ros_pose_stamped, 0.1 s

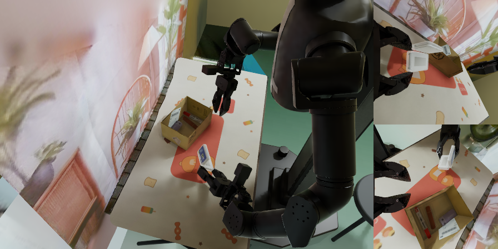R 255 -67 144, 8 44 -89, 68 -67 -28, 31. L 253 179 69, 58 -70 -41, -77 -31 -55, 56. Camera 184 748 1093, 16 -59 -79, -97 -25 0
right_pose: {position: {x: 0.2550, y: -0.0665, z: 0.1438}, orientation: {x: -0.907, y: -0.351, z: -0.120, w: 0.199}}
right_gripper: {position: 0.0313}
left_pose: {position: {x: 0.2535, y: 0.1788, z: 0.0693}, orientation: {x: 0.605, y: -0.583, z: 0.539, w: 0.062}}
left_gripper: {position: 0.0555}

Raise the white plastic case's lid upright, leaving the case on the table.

right_pose: {position: {x: 0.2650, y: -0.0654, z: 0.1409}, orientation: {x: -0.936, y: -0.277, z: -0.128, w: 0.175}}
right_gripper: {position: 0.0311}
left_pose: {position: {x: 0.2595, y: 0.2073, z: 0.0614}, orientation: {x: 0.659, y: -0.530, z: 0.528, w: 0.082}}
left_gripper: {position: 0.0428}
